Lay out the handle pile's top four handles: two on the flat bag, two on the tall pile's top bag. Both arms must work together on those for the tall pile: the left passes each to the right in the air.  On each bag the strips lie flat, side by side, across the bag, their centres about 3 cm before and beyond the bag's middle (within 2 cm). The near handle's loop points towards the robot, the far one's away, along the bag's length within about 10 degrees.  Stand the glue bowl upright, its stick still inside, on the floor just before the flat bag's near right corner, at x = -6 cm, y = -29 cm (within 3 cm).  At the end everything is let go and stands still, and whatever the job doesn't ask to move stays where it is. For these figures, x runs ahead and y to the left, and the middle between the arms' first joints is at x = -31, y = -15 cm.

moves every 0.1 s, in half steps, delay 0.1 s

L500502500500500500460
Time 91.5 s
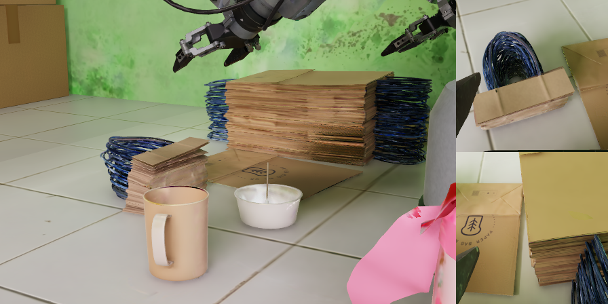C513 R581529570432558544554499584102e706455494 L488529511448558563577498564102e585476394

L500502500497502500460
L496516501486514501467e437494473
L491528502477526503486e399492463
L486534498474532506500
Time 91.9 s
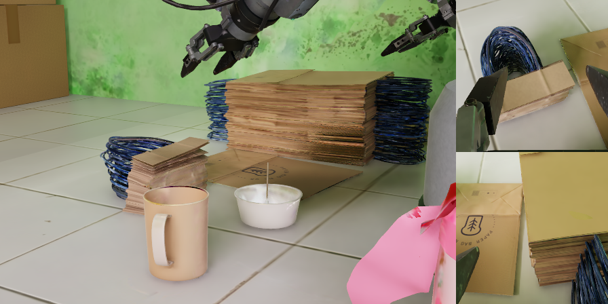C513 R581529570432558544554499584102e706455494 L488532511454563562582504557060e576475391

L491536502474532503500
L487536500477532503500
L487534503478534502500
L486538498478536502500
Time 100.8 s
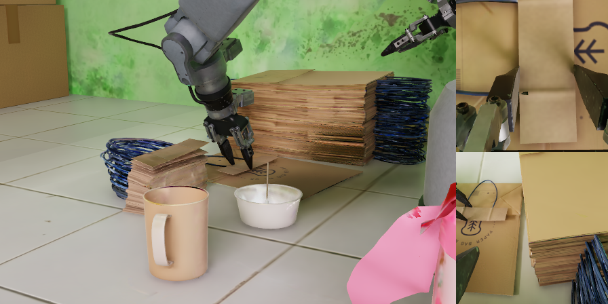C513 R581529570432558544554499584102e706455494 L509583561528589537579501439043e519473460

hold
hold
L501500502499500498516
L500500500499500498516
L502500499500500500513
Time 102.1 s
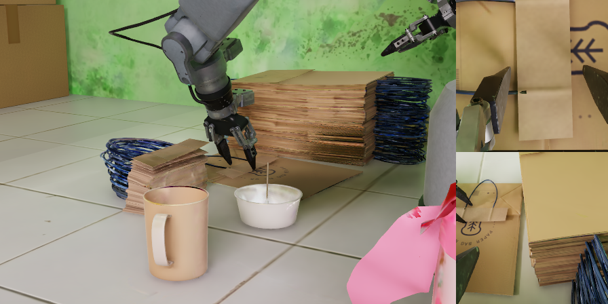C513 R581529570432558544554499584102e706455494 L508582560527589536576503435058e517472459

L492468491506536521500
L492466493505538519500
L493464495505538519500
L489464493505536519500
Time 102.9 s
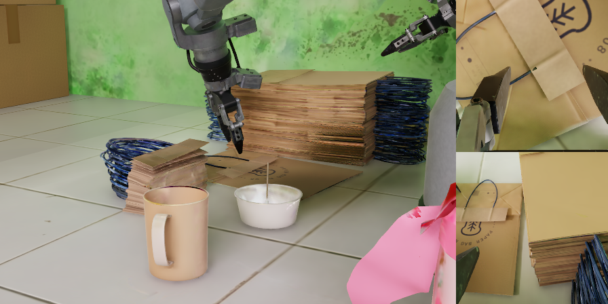C513 R581529570432558544554499584102e706455494 L505571556520594529534521408058e508466453

L491466492502538519500
L492466491503538516500
L490470488503538516500
L487472487501538517500
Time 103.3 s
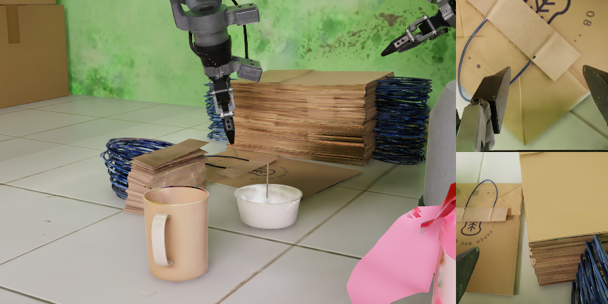C513 R581529570432558544554499584102e706455494 L502565553515596525501525403058e503461451

L489474486500538516500
L489474486501538514500
L485478481500538516500
L487480480498538514500
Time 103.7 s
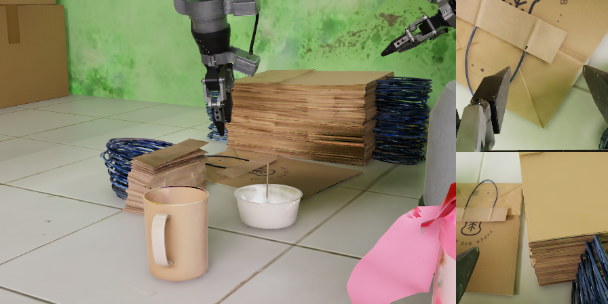C513 R581529570432558544554499584102e706455494 L499561548511597521472523407058e499456449

L488480482500540513500
L484482480500540513500
L483486475497538513500
L486486476497538513500
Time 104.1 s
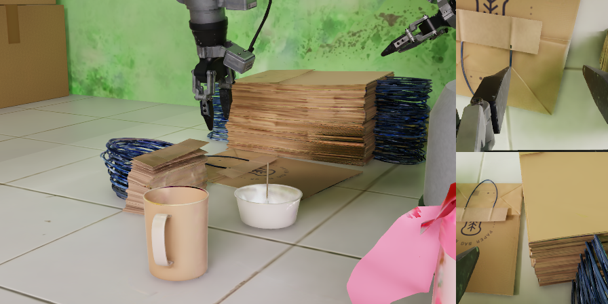C513 R581529570432558544554499584102e706455494 L497558544508598518448519417058e495452447

L486486476497538513500e473454499
L484488474497538513500e470448501
L481486474497540513500
L483488473496540511500
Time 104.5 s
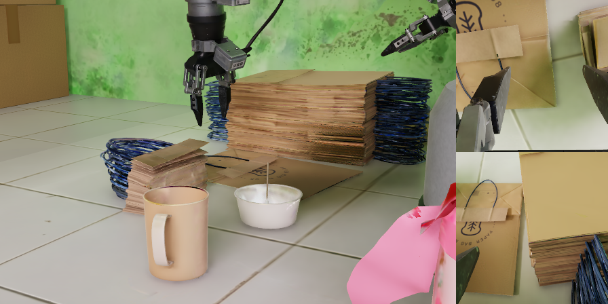C513 R581529570432558544554499584102e706455494 L493556538503599514424511436058e490443447

L484490474495540509500e478452508
L486490476495540509500e470428524
L479490471493540511500
L479490471492540512500
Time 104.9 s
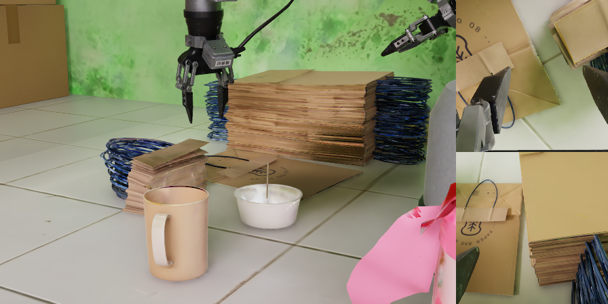C513 R581529570432558544554499584102e706455494 L491554534501599511410505457058e487434449

L483494473493540511500
L486494476492540509500
L485498471491538508500e493442536
L484498477492540509500
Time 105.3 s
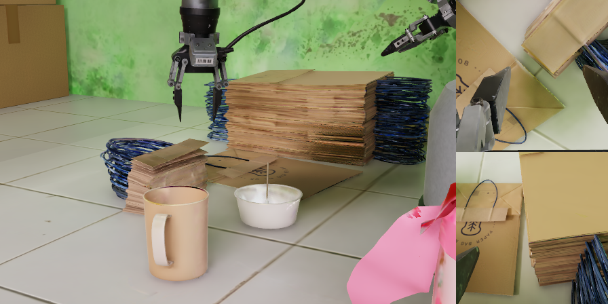C513 R581529570432558544554499584102e706455494 L487554528496600505401497487058e484421455

L483502475492540509500
L488506476491540508500e505454545
L488510479489540506500e509450559
L484512480488540507500
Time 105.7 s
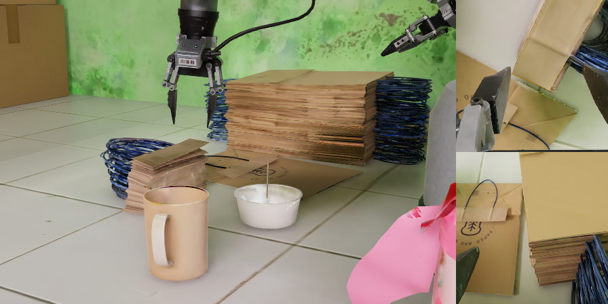C513 R581529570432558544554499584102e706455494 L485555524493600502401492513058e484414461

L481516479489534506500
L487516484493530503500e517474553
L488514489494524505500e520472556
L488506492495514504500
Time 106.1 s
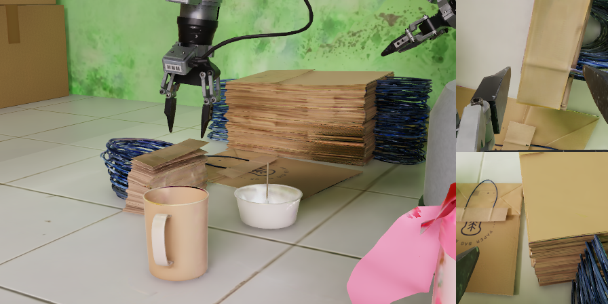C513 R581529570432558544554499584102e706455494 L483559520489599497408491538058e487409471

L492506493497512503500
L491506495495516504500
L495508494494518502500e516490536
L493510495496518501500e516492533
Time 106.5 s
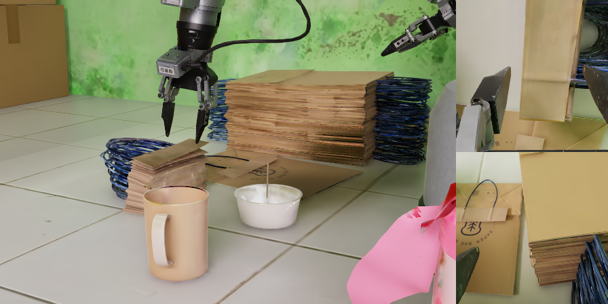C513 R581529570432558544554499584102e706455494 L482561518487599495413491548058e489407477

L489506493497514503500
L492502496497506503500
hold
hold
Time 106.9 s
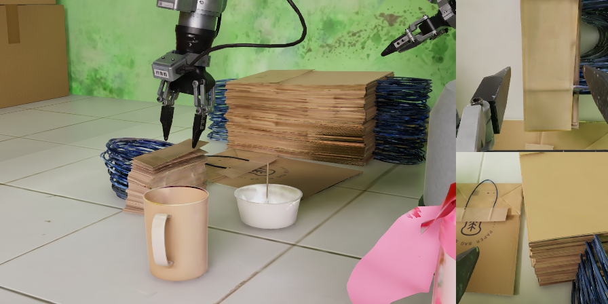C513 R581529570432558544554499584102e706455494 L481562517486599494416491553058e491407480

hold
hold
L500512500
L498524501500502500500
L500522500
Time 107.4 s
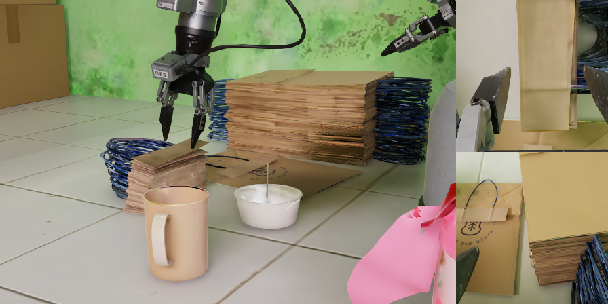C513 R581529570432558544554499584102e706455494 L481563518486599494416491554058e491407480

L500510500
L501502502500500500477
L503500500500500500477
L503500500500500500483
